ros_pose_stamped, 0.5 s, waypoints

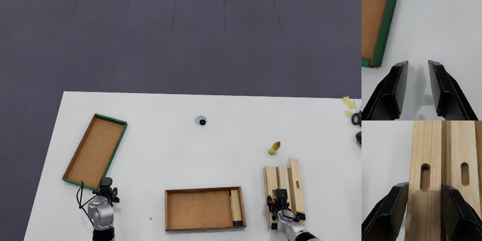R 250 -302 58, 63 -6 -77, -6 -100 3, 34. L 278 324 68, 54 -3 -84, -5 -100 0, 24. Camera 42 37 1137, 45 2 -89, 1 -100 -2
right_pose: {position: {x: 0.2498, y: -0.3019, z: 0.0581}, orientation: {x: 0.941, y: -0.024, z: 0.336, w: 0.023}}
right_gripper: {position: 0.0340}
left_pose: {position: {x: 0.2776, y: 0.3241, z: 0.0679}, orientation: {x: 0.959, y: -0.025, z: 0.283, w: 0.006}}
left_gripper: {position: 0.0241}

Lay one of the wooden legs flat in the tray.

right_pose: {position: {x: 0.2589, y: -0.2312, z: 0.0847}, orientation: {x: 0.918, y: 0.217, z: 0.325, w: -0.068}}
right_gripper: {position: 0.0000}
left_pose: {position: {x: 0.2775, y: 0.3241, z: 0.0678}, orientation: {x: 0.959, y: -0.025, z: 0.283, w: 0.006}}
left_gripper: {position: 0.0239}
